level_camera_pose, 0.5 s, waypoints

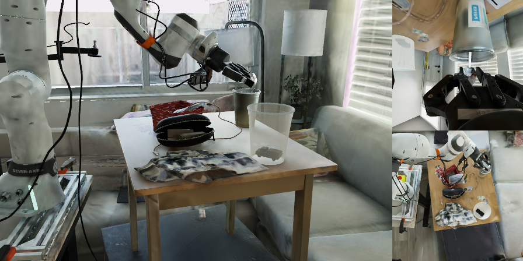R 184 176 1143, 78 49 -39, 44 0 90, 36. Camera 327, 0 29 96, 100 0 0
R546544536578549461544500590036

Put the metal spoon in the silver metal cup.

R544547536578550463542500591000
